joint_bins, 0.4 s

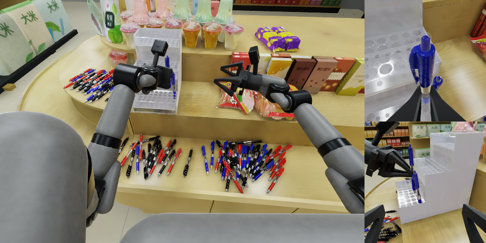R joints -16 29 -10 -95 34 6 -56, 624 -74 323, 38 93 0, 93 -38 -1, 89. L joints -12 16 -6 -118 18 60 -10, 654 115 299, 80 -36 -48, -41 -91 1, 10. Torso joints 537. Base. Camera 65 59 661, 70 0 -72, 0 -100 0

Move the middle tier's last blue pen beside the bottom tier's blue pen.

128 128 128 128 128 128 128 252 129 129 128 129 127 127 128 0 128 128 128 128
